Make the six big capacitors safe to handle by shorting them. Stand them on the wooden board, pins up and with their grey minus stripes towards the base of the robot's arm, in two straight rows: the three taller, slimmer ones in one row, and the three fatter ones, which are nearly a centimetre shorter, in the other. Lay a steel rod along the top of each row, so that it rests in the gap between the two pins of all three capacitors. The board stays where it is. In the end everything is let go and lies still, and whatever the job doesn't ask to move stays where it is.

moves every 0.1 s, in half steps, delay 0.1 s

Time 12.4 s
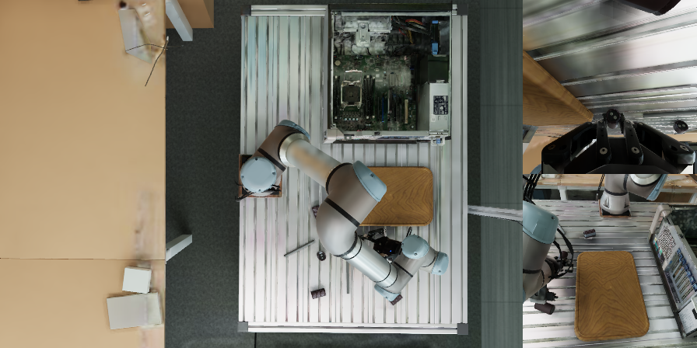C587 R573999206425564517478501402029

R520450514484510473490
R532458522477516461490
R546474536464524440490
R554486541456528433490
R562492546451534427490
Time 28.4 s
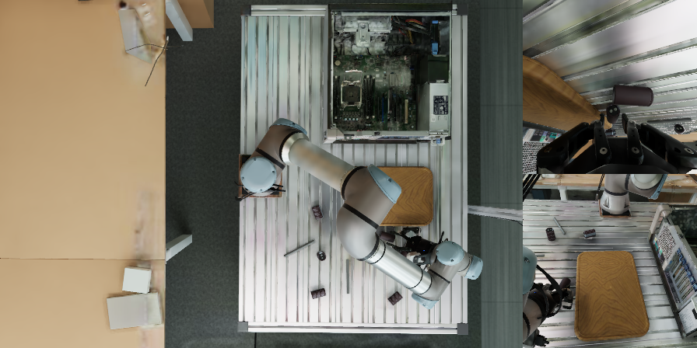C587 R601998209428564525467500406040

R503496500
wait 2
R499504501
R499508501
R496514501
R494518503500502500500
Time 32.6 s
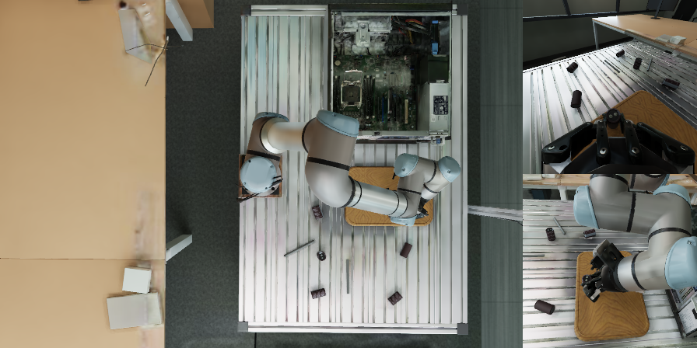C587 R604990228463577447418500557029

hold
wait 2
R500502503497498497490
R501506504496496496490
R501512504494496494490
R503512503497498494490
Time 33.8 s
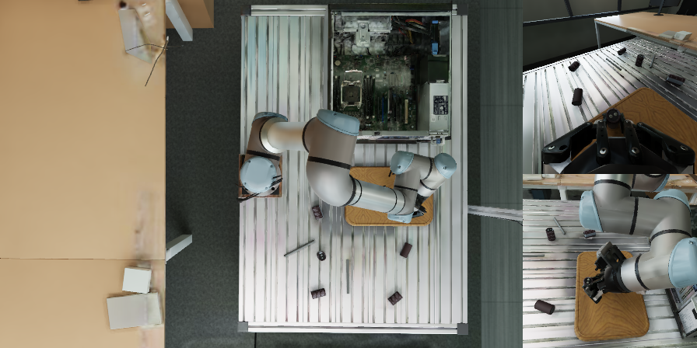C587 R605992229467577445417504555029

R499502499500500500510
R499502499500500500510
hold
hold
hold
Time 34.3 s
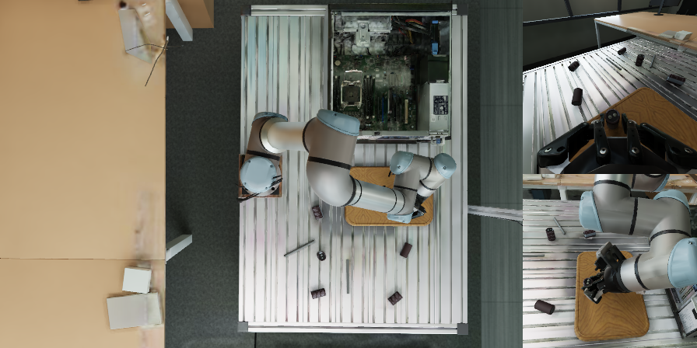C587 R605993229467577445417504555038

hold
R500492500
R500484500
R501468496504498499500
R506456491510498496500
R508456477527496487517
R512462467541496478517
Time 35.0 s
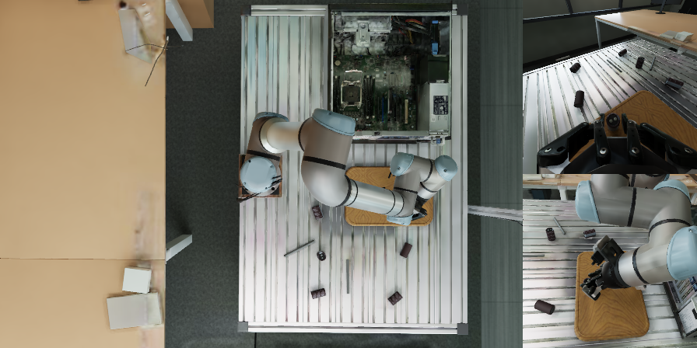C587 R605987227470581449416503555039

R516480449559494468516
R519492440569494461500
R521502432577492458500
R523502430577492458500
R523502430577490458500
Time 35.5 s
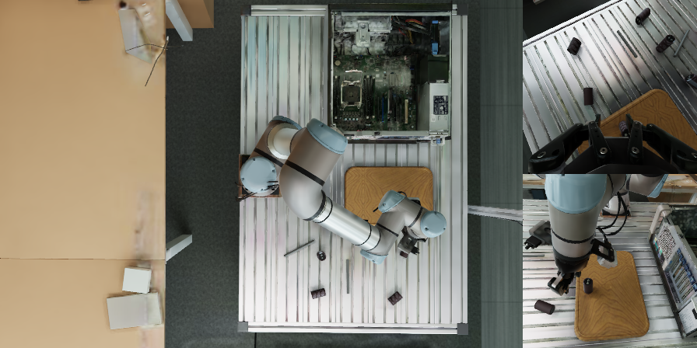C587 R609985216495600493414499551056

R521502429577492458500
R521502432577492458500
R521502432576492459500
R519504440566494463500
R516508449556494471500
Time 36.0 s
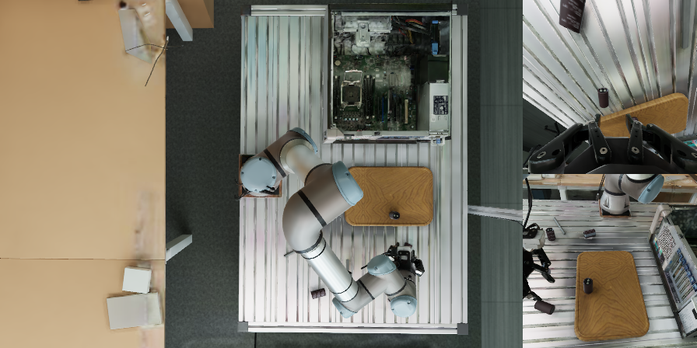C587 R613985200525582551410499544056

R511510469535496481500
R505510480522498488500
R503504494508500494500
R501500496
hold
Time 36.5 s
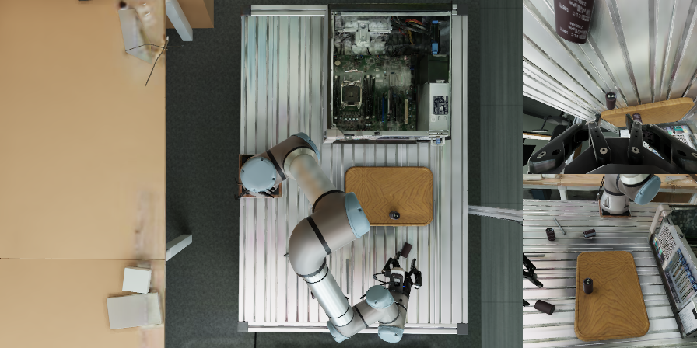C587 R615987194533564569409500542056

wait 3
R503508500
R504516501
R509540506
R512556511501502501500
R510560513
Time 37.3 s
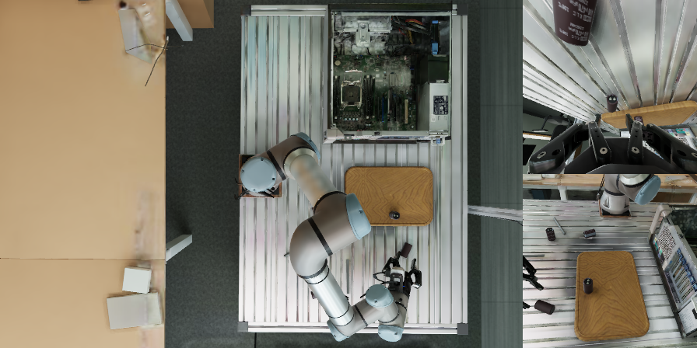C587 R616991194533565569410501543056

R507552513
R503534511
R503522508
R500510506500500500460
R500508503500500500460
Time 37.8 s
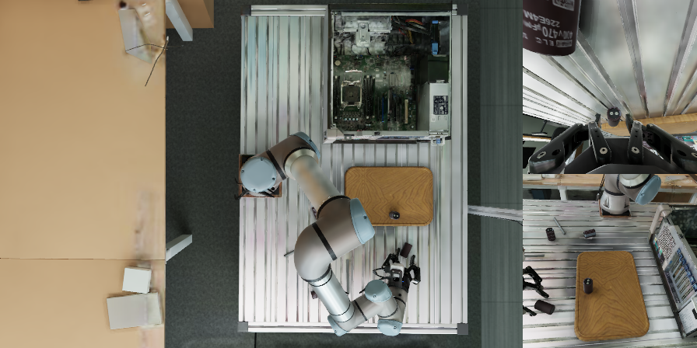C587 R617999196533565569410500543055

R500504503500500500460
R501502501500500500461
R500502503500500500472
R500502503500500500472
R499502501501500501472
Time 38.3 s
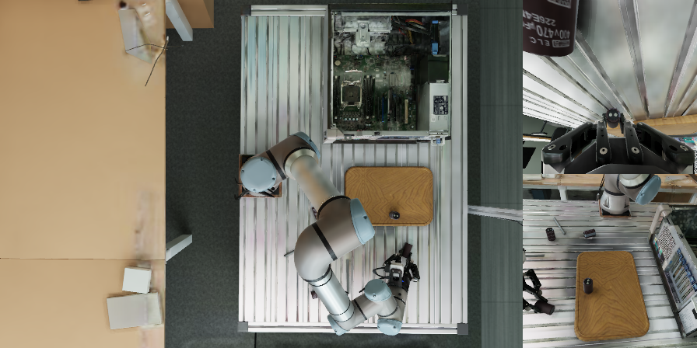C587 R617999196534565569410501543028

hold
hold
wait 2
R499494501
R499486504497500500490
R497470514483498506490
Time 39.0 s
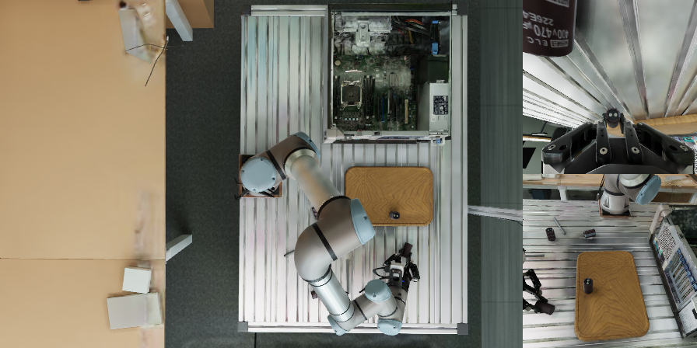C587 R617999196533564569410500543028

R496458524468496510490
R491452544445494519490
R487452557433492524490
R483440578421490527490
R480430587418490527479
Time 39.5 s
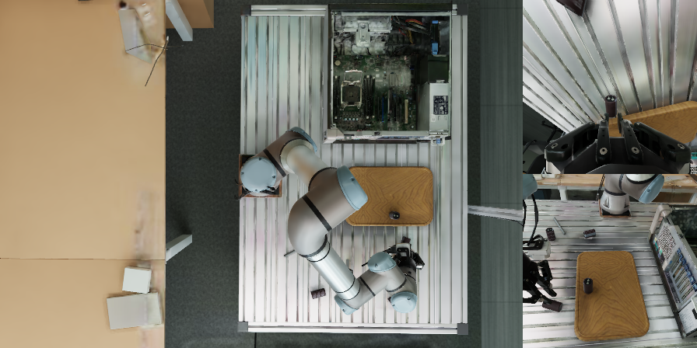C587 R615991205521588542408503539017

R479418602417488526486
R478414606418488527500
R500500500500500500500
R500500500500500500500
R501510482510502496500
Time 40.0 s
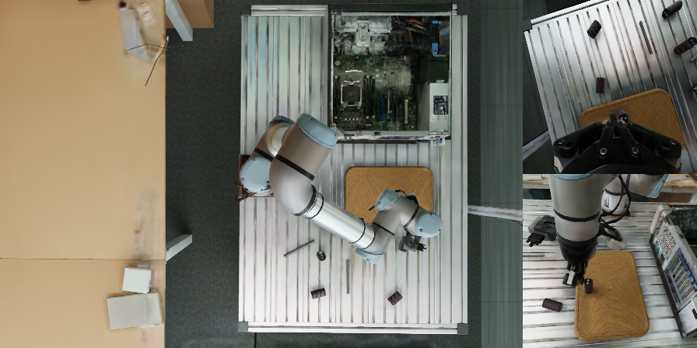C587 R612980220505600502405504531001

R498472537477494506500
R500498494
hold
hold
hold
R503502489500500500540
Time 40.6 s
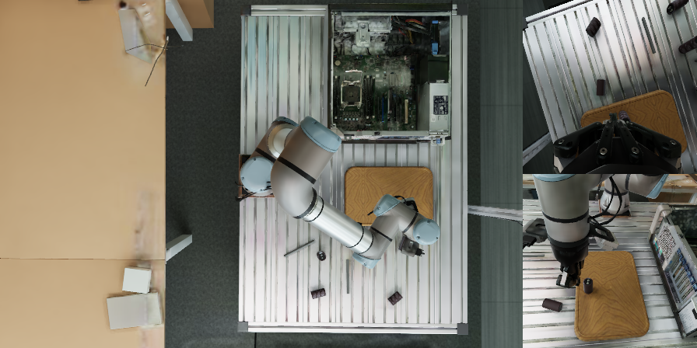C587 R612979221504600499405504530001

R505506477501502501540
R513516446500504503540
R517522428500504506540
R520530416500502506529
R518530420500502506517
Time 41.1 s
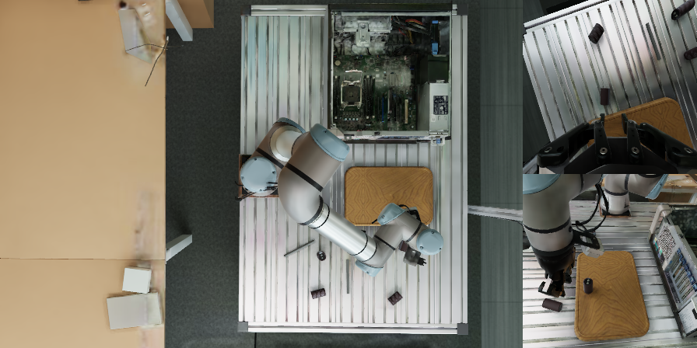C587 R614982212502600499405502532044

R513526443500502503505
R508518463
R503510486
R501502493
R501498499
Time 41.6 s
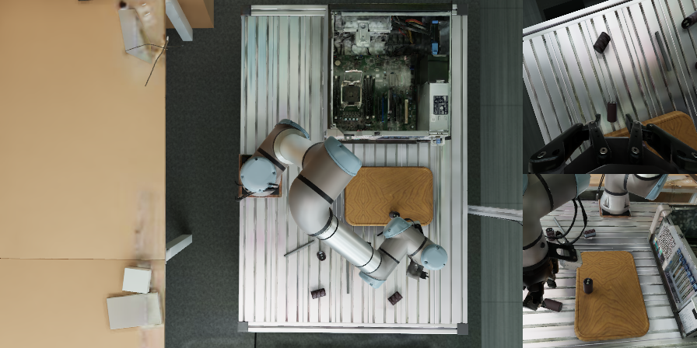C587 R616987202500600500405500533055

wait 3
R500510500
R500522500
R500548500
R500566500501502501500
R500570500
R500562500
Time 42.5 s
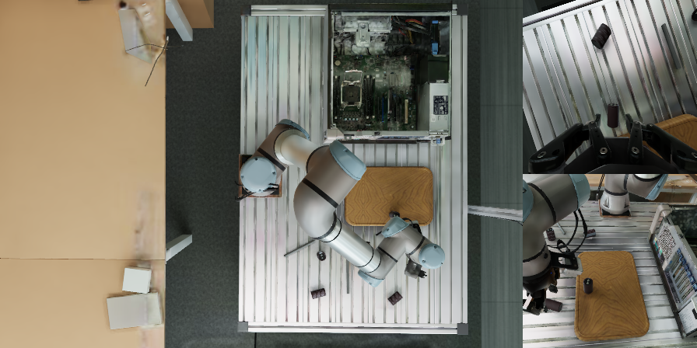C587 R616997202500600500406500533055

R499540501
R499524501
R497510500500500500460
R497508500500500500460
R499504501500500500460
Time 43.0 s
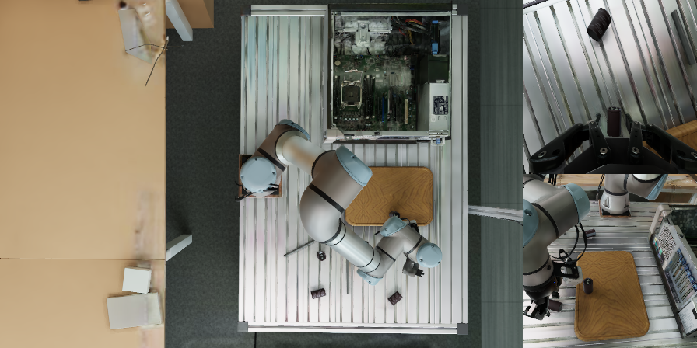C587 R616999202500600500406500533047

R500502500500500500462
R500502500500500500472
R500502500500500500472
R500502500500500500472
hold
R496496501
R490490502500502500490
R459482505500512500490
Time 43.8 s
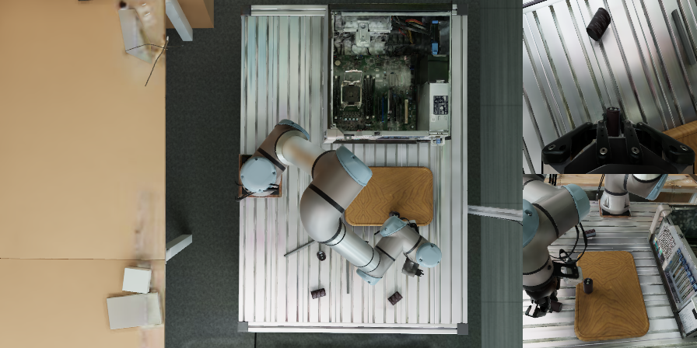C587 R616999202500600500406500533028

R435476507500520500490
R404486510500528500490
R394496512500532500490
R407510510500528500490
R431514508500520500490
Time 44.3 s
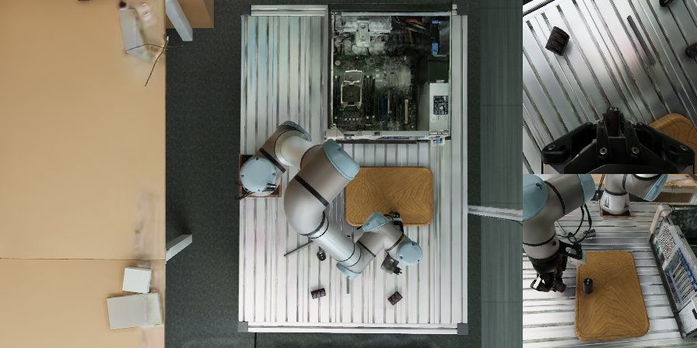C587 R596999204500600500414500552028

R466516503500510500490
R484512502
R501504499
hold
R500502500500500500527
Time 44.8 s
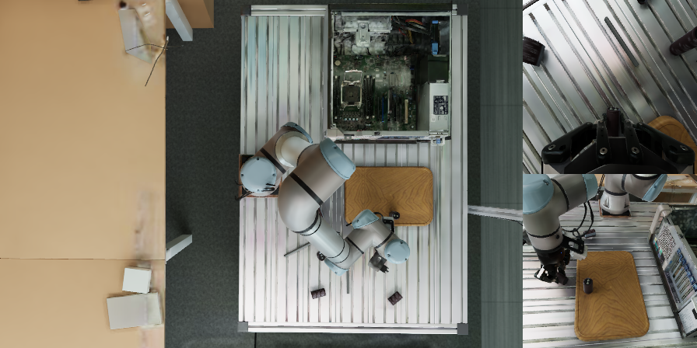C587 R592999205500600500417500555029

R500502500500500500527
R500502500500500500527
R500502500500500500519
R500502500500500500507
hold
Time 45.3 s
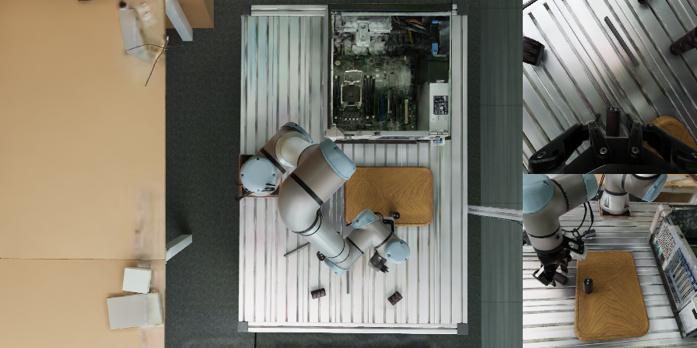C587 R592999205500600500417500555056

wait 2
R499498499508500494500
R499494499517500488500
R497488497536500474500
R499482499550500465500
R497476494567500454500
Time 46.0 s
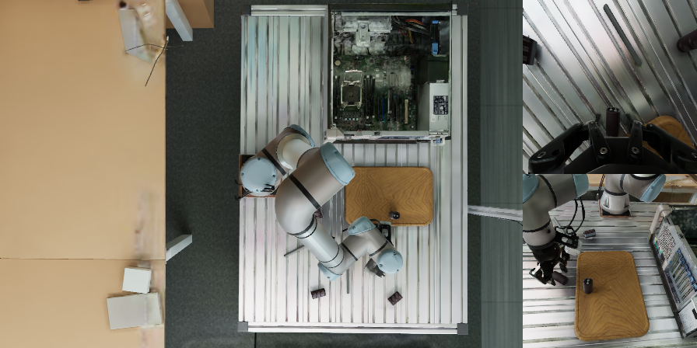C587 R592999205510598515417500555055

R497470494574500449500
R497472492574500449500
R498474493570500453500
R500482494550500465500
R500486494535500475500
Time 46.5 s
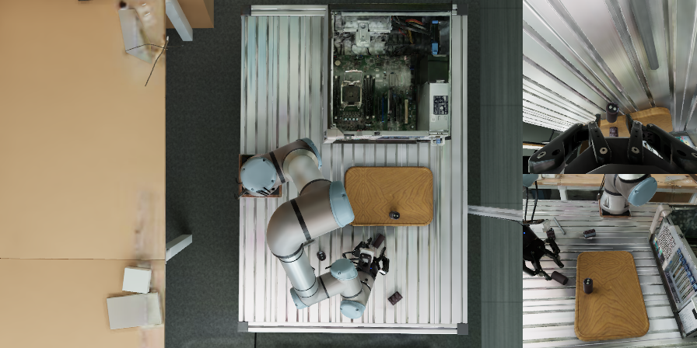C587 R591996204542566562417500555055

R499494499515500490500
R500498497506500497500
hold
hold
hold
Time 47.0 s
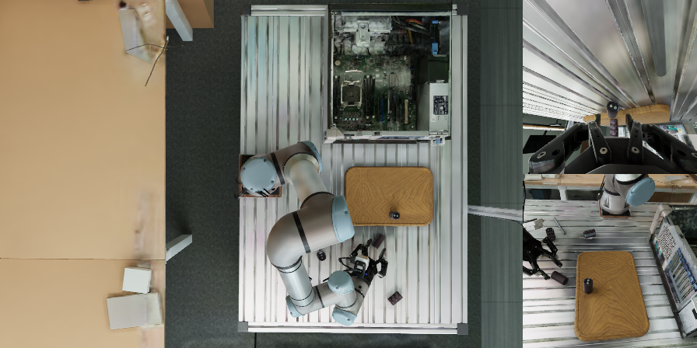C587 R591995203546556569417500556055

hold
R501506504
R506514508
R509526514500502500500
R512532517
R507528513
R506518506
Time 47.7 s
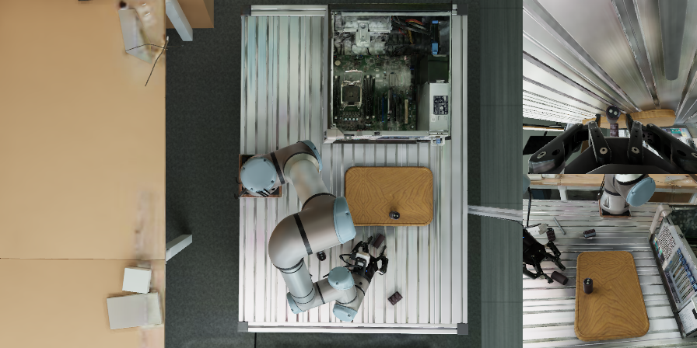C587 R592999206547556568417500556055

R501508501500502500460
R501504501500502500460
R500502500500502500460
R501500499500500500461
R501500499500500500472
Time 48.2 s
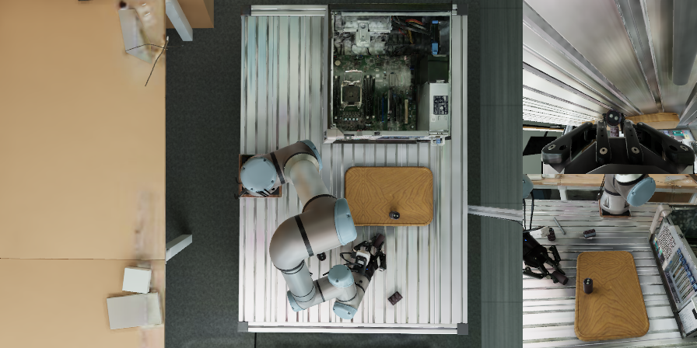C587 R593999206547556568418500557029

R500500500500500500472
R500502500500500500472
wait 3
R500490500
R501482501
R504454510485496505490
R509432520472492509490
R515408539448482514490
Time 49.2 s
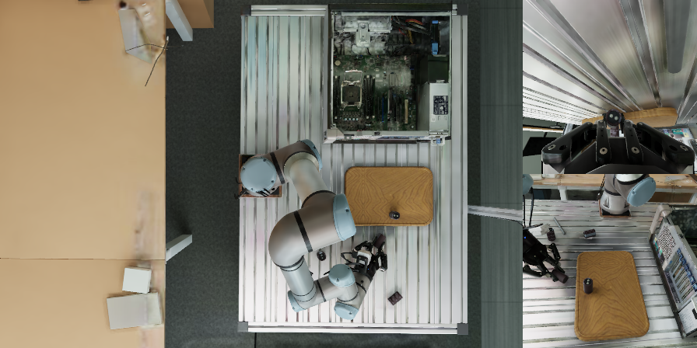C587 R593994208544563564416503555029

R521402551435476518490
R527412562420468520490
R525426563417466520490
R528448566415464518490
R528458566417464517490
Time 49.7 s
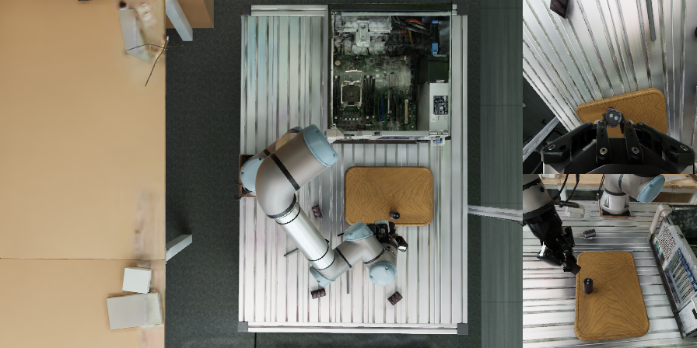C587 R599976221522595524405515528029

R529472567417464517490
R528478566417462517490
R528494563418464516490
R528508560421466516490
R521538548437474511490
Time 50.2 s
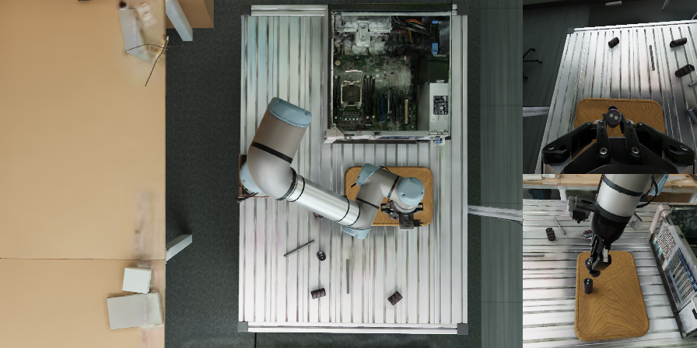C587 R605972234511595470401509494028

R516556538452480509490
R506574520475490506490
R504576513486494503490
R500562500
R499544501
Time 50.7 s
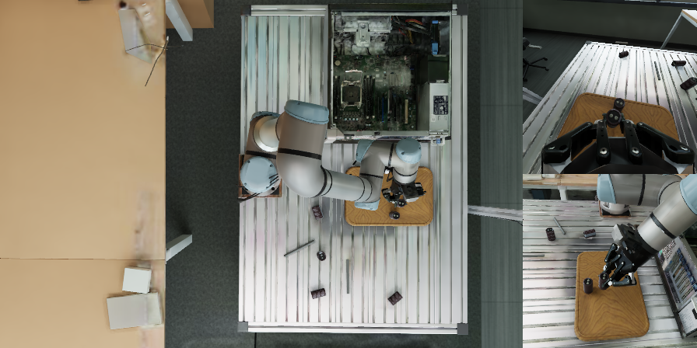C587 R608986240511583445402500480028

R499518499
R499508499
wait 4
R500506500
R499512501
R497518500
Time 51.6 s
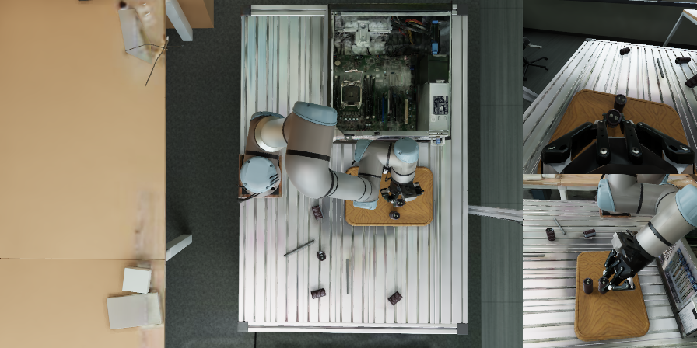C587 R608990240511583445402500480028

R497518500501498501490
R499516501
R499512501
R499506501
hold
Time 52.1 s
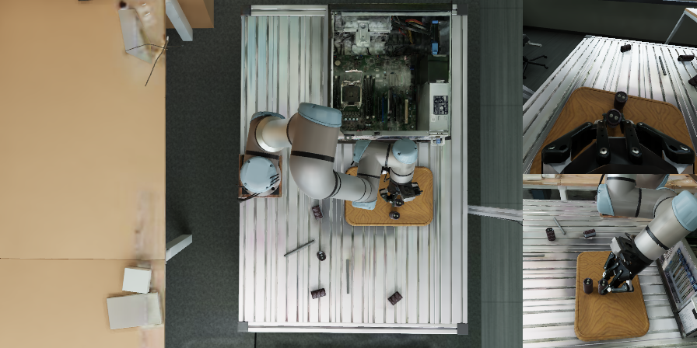C587 R608993240511583445402500479028

R500502500500500500514
R500502500500500500510
R500502500500500500510
hold
hold
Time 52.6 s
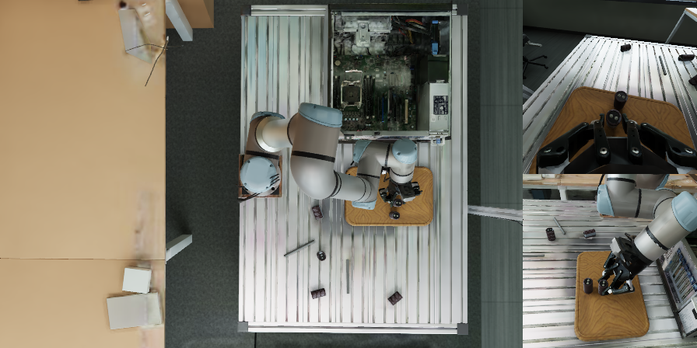C587 R608994240511583445402500479039

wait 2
R500492500
R500484500
R501464493503502500500
R503452486506504497500
R501450453521514493519
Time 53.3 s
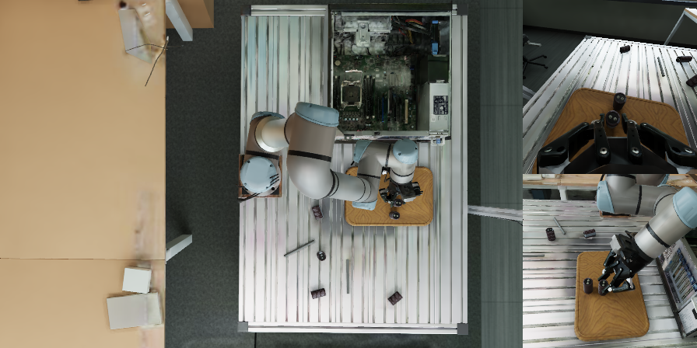C587 R607989239511584447402500480039

R496460429534522488519
R497476388552534484518
R496490371559538479506
R495498353565544476500
R495500353566546475500
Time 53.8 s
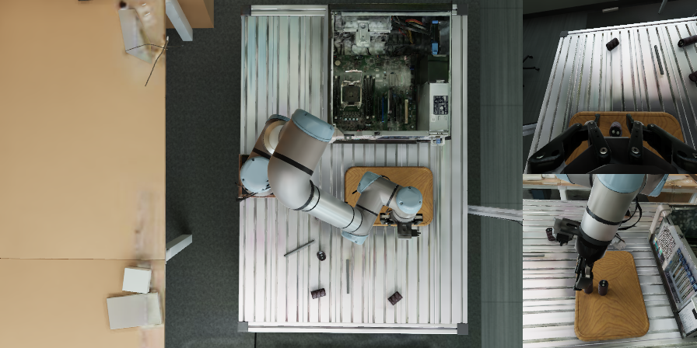C587 R606984219512596475401514504058

R496500352567546476500
R496504352567546476500
R495504353566546475500
R496504352566546475500
R496502352567544473500
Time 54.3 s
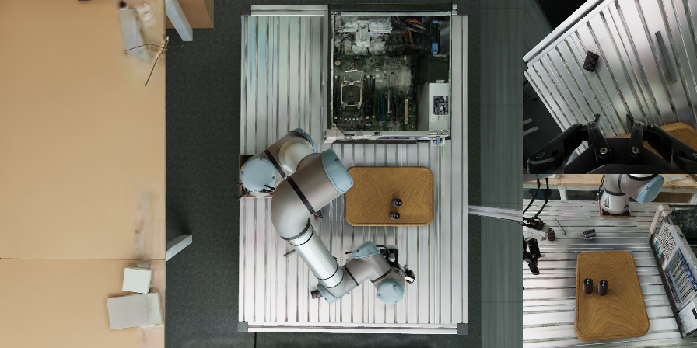C587 R605985182533592523417517553058

R496502352567542471500
R495506370559536473500
R497510388551530476500
R499512429532518487500
R499510455521512490500
